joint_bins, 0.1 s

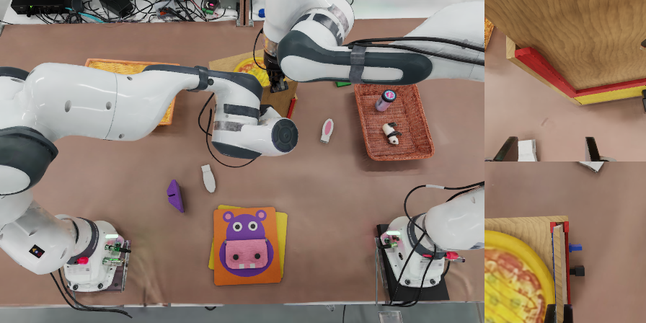R joints 5 13 46 -102 -11 111 131, 404 -68 318, 0 0 -100, -96 -27 0, 6. L joints -37 21 -38 -112 43 109 -100, 290 44 196, 39 32 -86, 15 -95 -28, 56. Camera -98 23 1034, 35 0 -94, -1 -100 -1

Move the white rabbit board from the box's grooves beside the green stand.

128 128 128 128 128 128 128 0 135 118 126 118 116 134 137 170
